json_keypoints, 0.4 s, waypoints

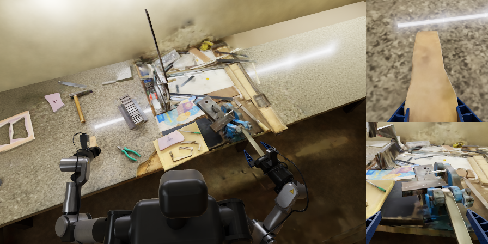R 345 -415 203, 89 37 -26, 38 -92 2, 101. L 476 473 48, 66 6 -75, 15 -99 5, 44. Camera -106 -23 1255, 52 -3 -86, -7 -100 -1
{"right": {"points": [237.8, -459.0, 234.1, 322.0, -359.3, 202.3, 368.3, -471.0, 204.6]}, "left": {"points": [396.5, 465.1, 137.8, 480.5, 441.2, 49.6, 470.6, 504.4, 46.2]}}

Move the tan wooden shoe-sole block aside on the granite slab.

{"left": {"points": [463.9, 473.1, 118.2, 543.3, 470.9, 27.7, 540.4, 490.6, 26.9]}}
